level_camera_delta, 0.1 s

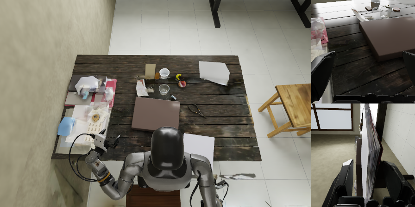R 288 1080 164, -8 5 100, 1 100 -5, 36. L -224 939 313, 38 28 88, 92 -4 -39, 82. Camera 1091, 1 89 46, 100 -1 0

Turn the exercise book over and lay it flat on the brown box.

R498503507501500501499 L500500500500500500500
